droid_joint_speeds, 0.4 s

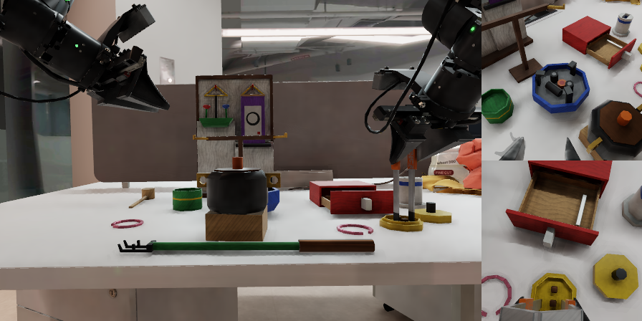R joints 6 88 51 -6 -5 -5, 412 -241 107, 69 16 -71, 23 -97 0, 32. L joints -13 85 52 6 25 15, 407 123 189, 66 -63 -42, -69 -72 0, 28. Camera -32 -14 118, 100 3 -3, 3 -100 -2

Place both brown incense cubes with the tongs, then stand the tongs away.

[0.00, 0.01, -0.01, 0.01, 0.00, 0.00, 0.67, 0.00, 0.00, 0.00, 0.00, 0.00, 0.00, 0.68]
